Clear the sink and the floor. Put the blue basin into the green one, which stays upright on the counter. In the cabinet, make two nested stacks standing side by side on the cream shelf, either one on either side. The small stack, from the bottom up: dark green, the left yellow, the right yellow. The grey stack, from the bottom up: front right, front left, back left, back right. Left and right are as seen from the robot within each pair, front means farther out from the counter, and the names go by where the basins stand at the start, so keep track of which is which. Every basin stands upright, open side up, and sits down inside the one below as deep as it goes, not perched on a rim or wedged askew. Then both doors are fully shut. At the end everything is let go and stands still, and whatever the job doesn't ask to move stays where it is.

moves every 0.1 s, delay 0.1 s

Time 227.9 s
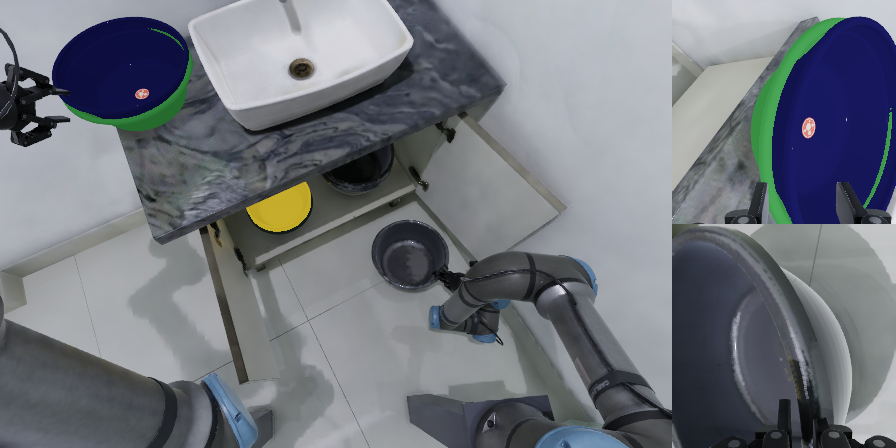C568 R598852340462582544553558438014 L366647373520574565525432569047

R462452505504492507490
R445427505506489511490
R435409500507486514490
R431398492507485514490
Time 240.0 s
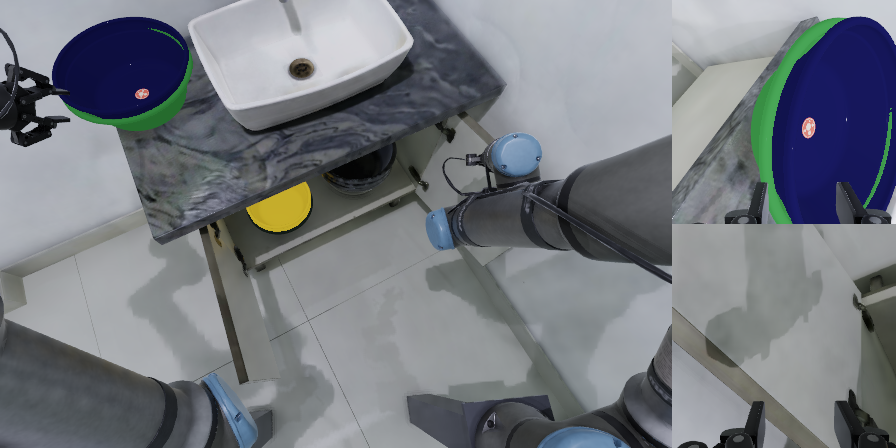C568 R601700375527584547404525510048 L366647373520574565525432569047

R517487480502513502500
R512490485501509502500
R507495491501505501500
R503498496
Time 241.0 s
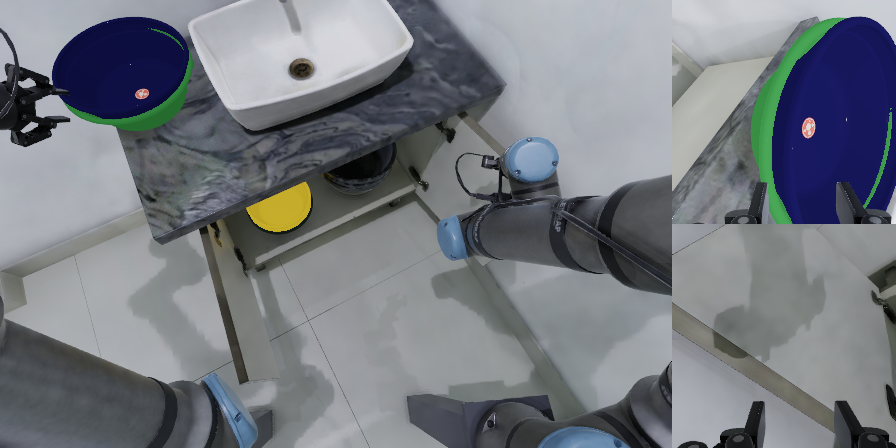C568 R607695368532584544406522526048 L366647373520574565525432569047

R501508533500516510500
R503510546500523513500
R506511552500528515500
R509509552500530515500
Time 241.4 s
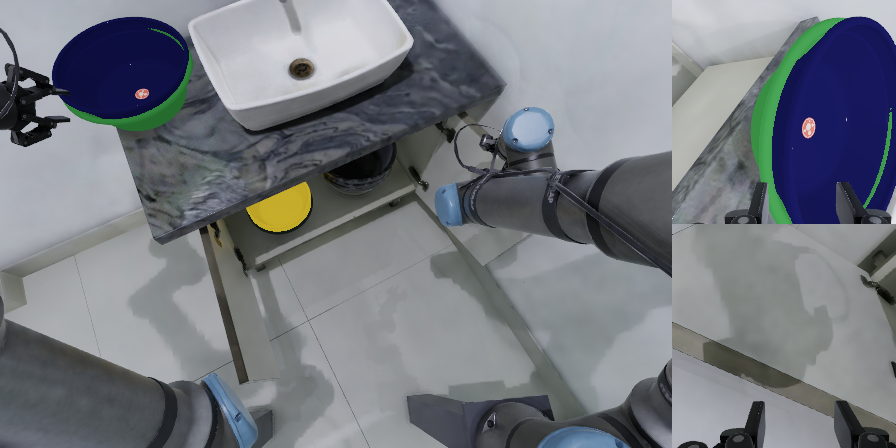C568 R607698381530588537412511546048 L366647373520574565525432569047

R511507547500528514500
R510505536500523511500
R507504523500515507500
R503502509500507503500
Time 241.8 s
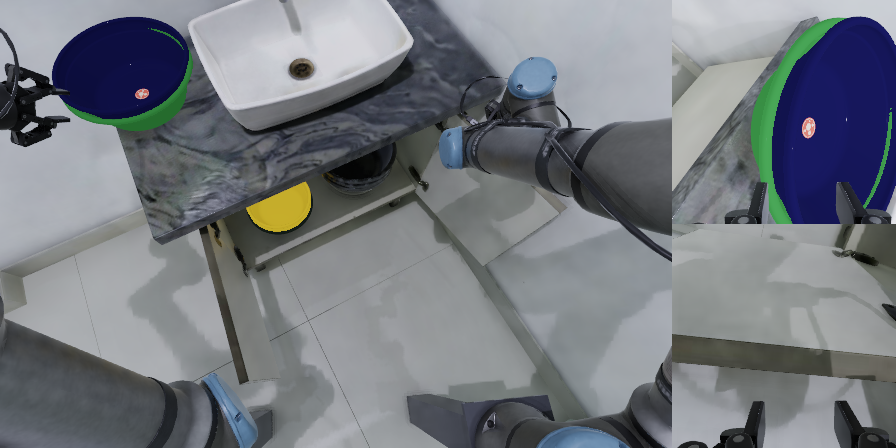C568 R611700397526592528431497572048 L366647373520574565525432569047

R501501502
hold
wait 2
L506503497499500500500
L520510489496498500500
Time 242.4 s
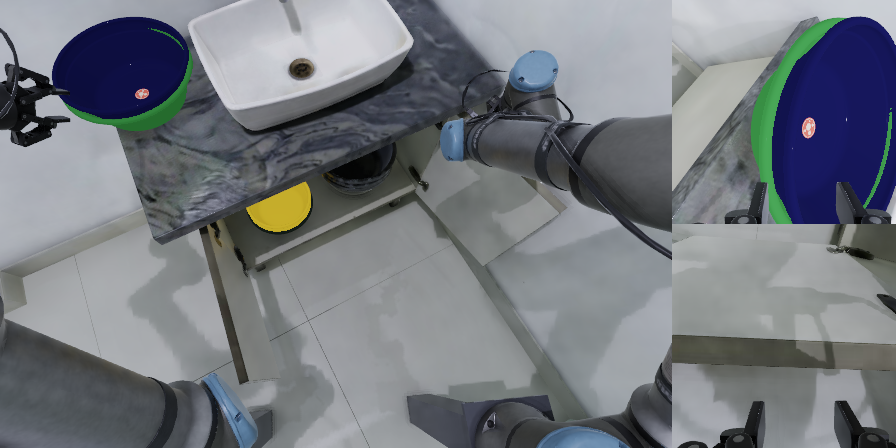C568 R611700398526593527434496575048 L367648373520574564524432570047

L541519478493496501500
L558527465490493503500
L569533452489491504500
L573536439489489505500
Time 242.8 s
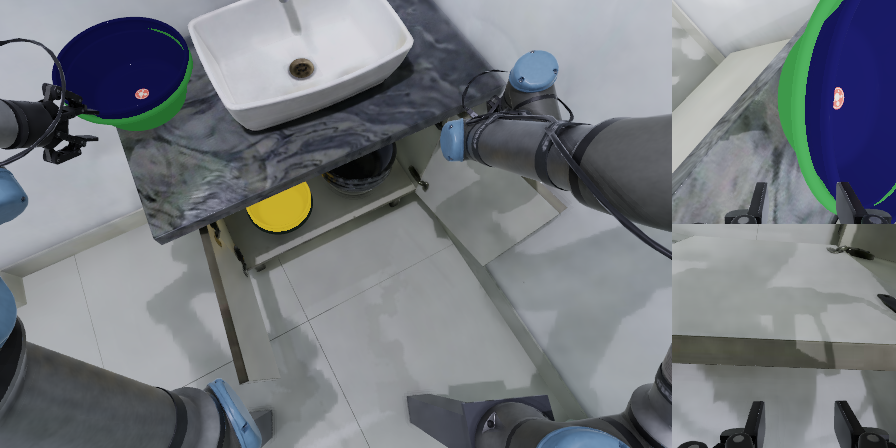C568 R611700398526593527434496575048 L382655364515580558521440577047

L572536430490488506500
L567534425491488507500
L557530426492488507500
L545524432494490507500
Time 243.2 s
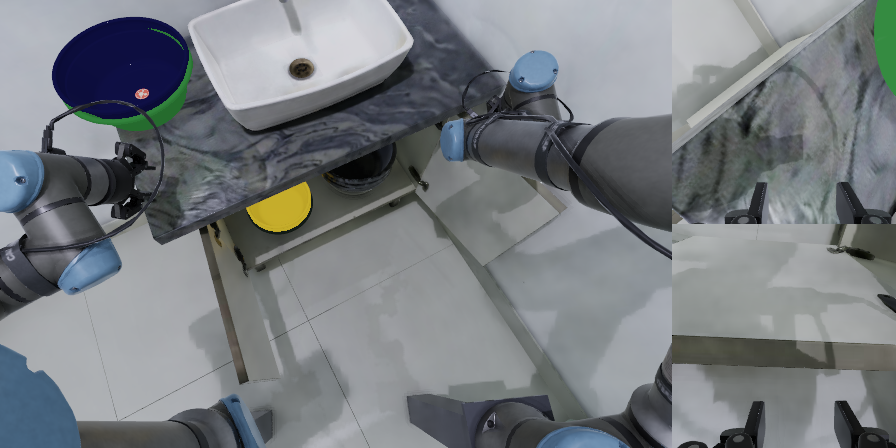C568 R611700398526593527434496575048 L405667342502587549514451586047

L532517445496492505500
L519510464498495504500
L508505484500497501500
L502501497
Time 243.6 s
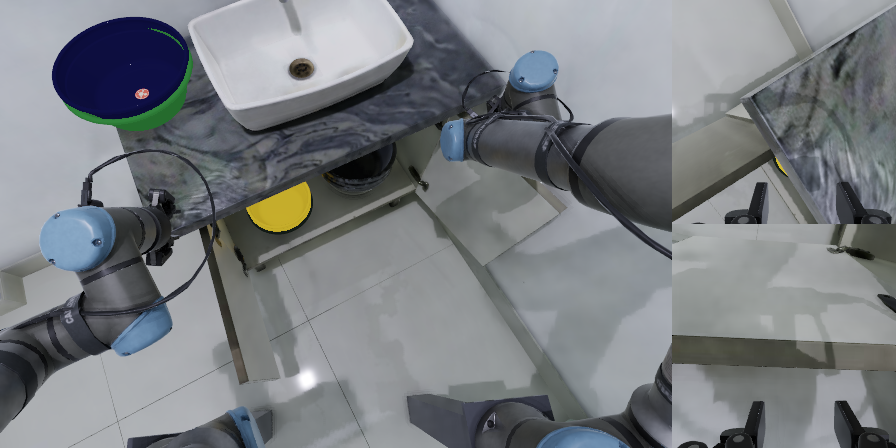C568 R611700398526593527434496575048 L419674321491590544507457590047

hold
hold
hold
L502531477494495499500
L509580428482486497500
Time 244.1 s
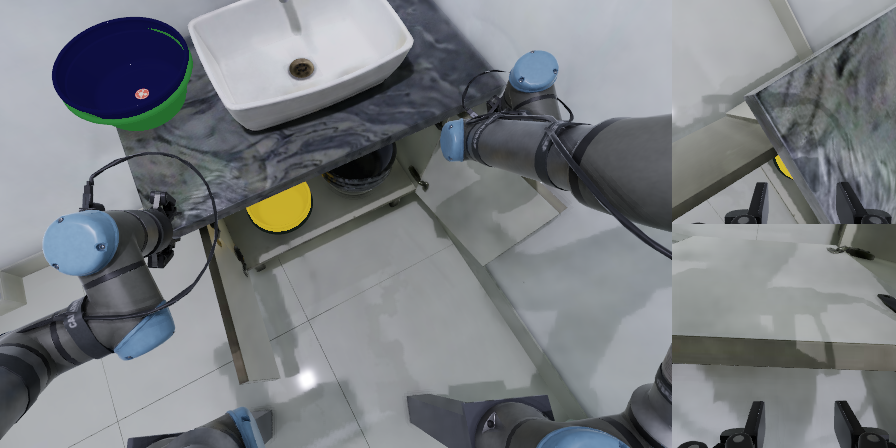C568 R611700398526593527434496575048 L419676319490590543506457590047

L514594404478482496500
L511555436486489498500
L503514481496497500500
hold
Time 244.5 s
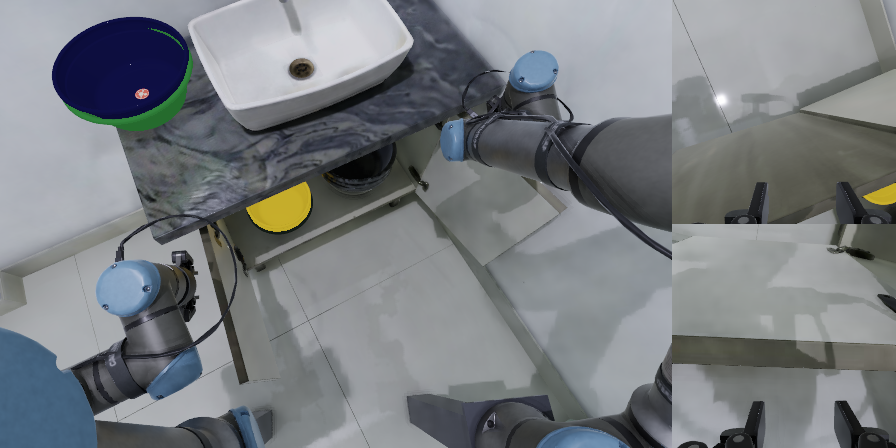C568 R611700398526593527434496575048 L423700294488597523490476596047

hold
hold
hold
R501503501500500500460 L500503501500500500460
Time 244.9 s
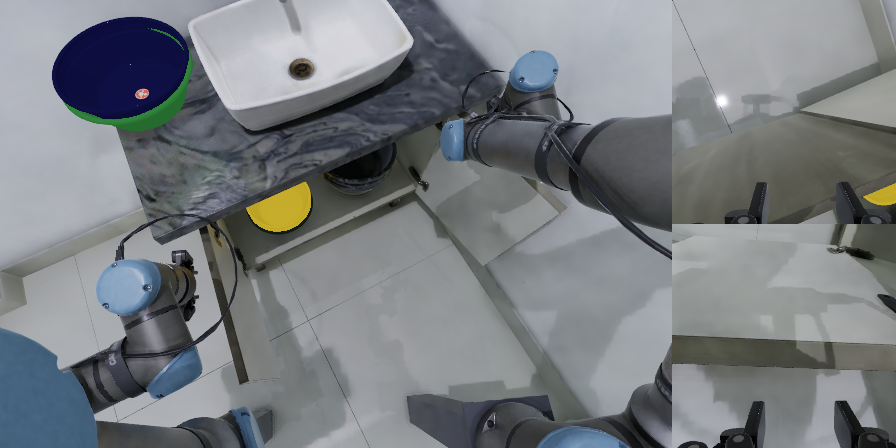C568 R611700398526593527434496575048 L423700295488597523490476597047

R502506502500500500460 L500506502500500500460
R503509504500500500460 L500511503500500500460
R504510505500500500468 L499512503500500500469
R504512505500500500482 L499514503500500500484
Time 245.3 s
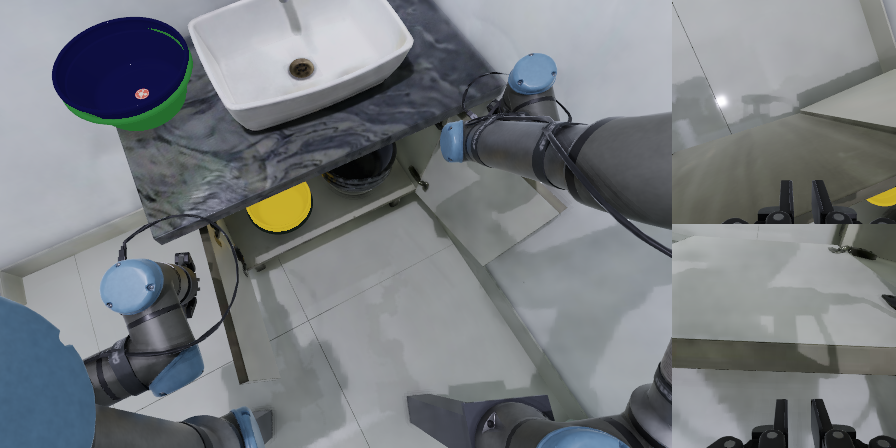C568 R612703399526593527434497575013 L423703295488597523490476597010

R504512505500500500493 L499514503500500500495
R504513506 L499515503
R505512506 L499515504
R505513506 L499515504
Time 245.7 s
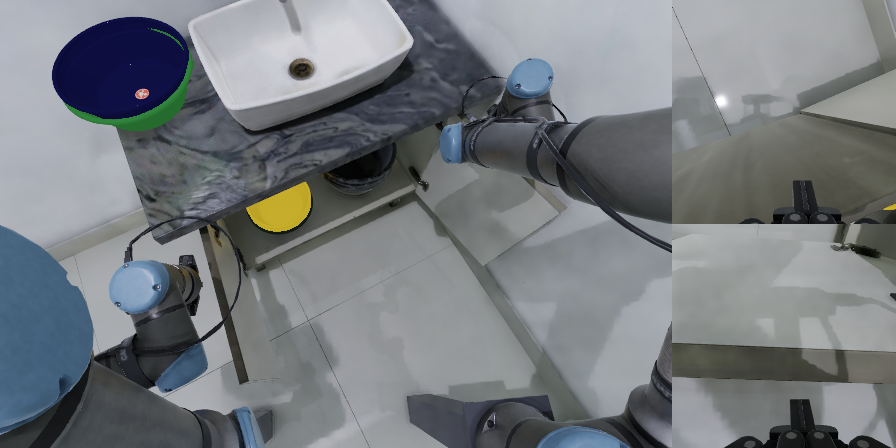C568 R614708400526593526434497575000 L422708296488597523490476597000

R504512506 L499515504
R504513506 L499515503
R504513506 L499515503
R502510503500500501500 L503512503501501499500
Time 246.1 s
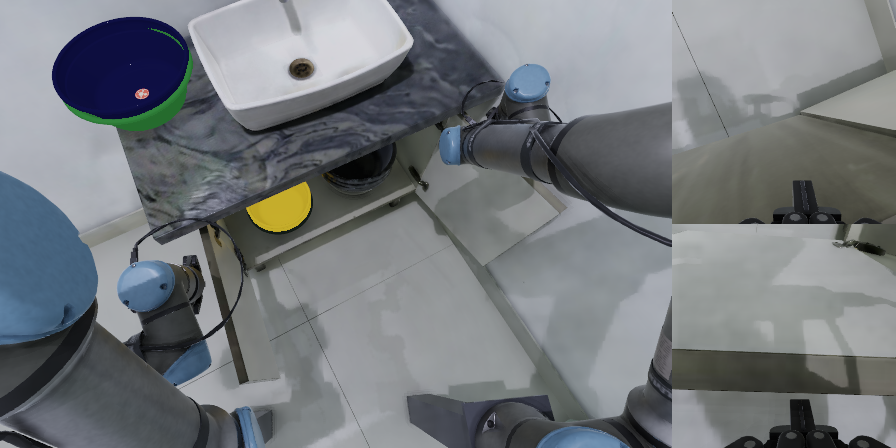C568 R615712402526593526434497575000 L422713298488597523490476597000

R499507500500500503500 L505508503501502498500
R494502495499500506500 L511504504503504497500
R491501492499500507500 L513502503503505497500
R488499490498501508500 L515501503504506497500
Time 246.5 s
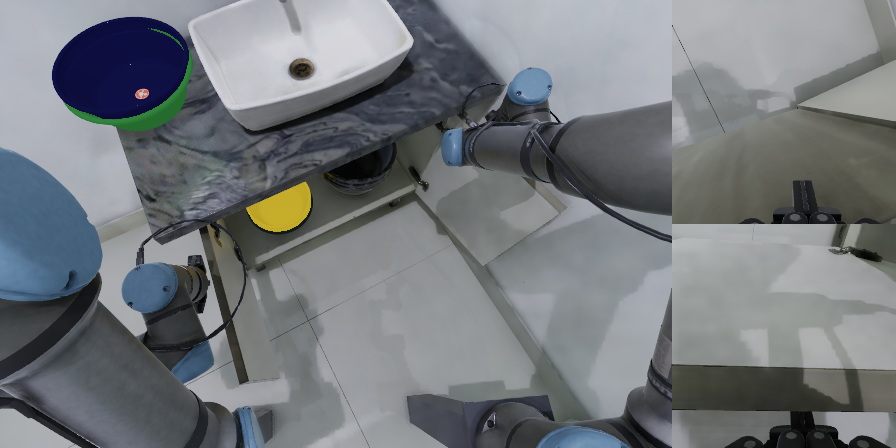C568 R615715402523594526434495575000 L423716299490596525492475596000

R488497492499501508500 L515500504504507497500
R488497492499501508500 L515501504504507497500
R487498492500501508500 L515501504504506497500
R487498492500502508500 L514501504503506497500
